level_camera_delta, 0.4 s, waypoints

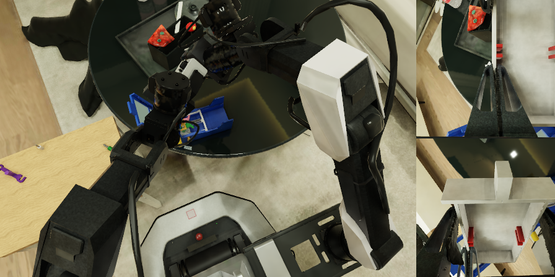R -32 530 379, -56 77 29, 72 63 -29, 67. L -87 519 330, -5 47 88, 72 63 -29, 3. Camera 742, 0 94 34, 100 0 0

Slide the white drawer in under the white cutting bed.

R500501501499500500487 L499500501501500500513
